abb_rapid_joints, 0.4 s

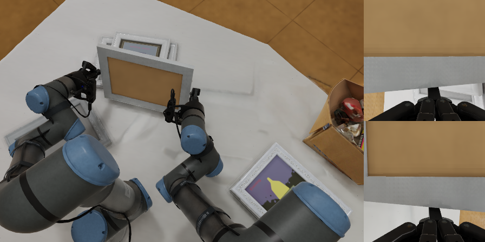R joints -36 -104 -128 4 61 -54, 550 65 161, 74 19 -65, 66 2 75, 1. L joints -37 -97 -132 -15 46 135, 543 447 161, 75 -17 -65, -66 -1 -75, 1. Camera 125 -14 1148, 30 9 -95, 28 -96 0
T_ROB_R: MoveAbsJ [-35.5,-104.5,-127.6,3.9,60.5,-53.6], vmax, fine, tool0;
T_ROB_R: g_MoveTo 0.5;
T_ROB_L: MoveAbsJ [-36.5,-97.0,-132.2,-14.9,45.7,135.5], vmax, fine, tool0;
T_ROB_L: g_MoveTo 0.7;

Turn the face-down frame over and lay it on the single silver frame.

T_ROB_R: MoveAbsJ [-31.2,-107.8,-135.1,22.1,52.3,-56.5], vmax, fine, tool0;
T_ROB_R: g_MoveTo 0.3;
T_ROB_L: MoveAbsJ [-32.7,-99.9,-140.8,2.4,36.3,135.1], vmax, fine, tool0;
T_ROB_L: g_MoveTo 0.5;
